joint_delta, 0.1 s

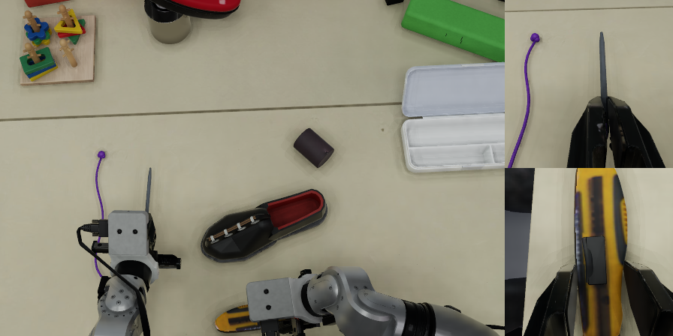R joints -43 -37 52 -30 8 63 53, 193 -3 17, -6 52 -85, 99 10 -1, 32. L joints -13 17 7 -31 -21 65 2, 328 178 51, 86 -5 -51, -5 -100 1, 5. Camera 66 31 930, 36 -1 -93, -3 -100 0

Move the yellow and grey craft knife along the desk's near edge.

R499493493492504503505468 L501500500500500500500495
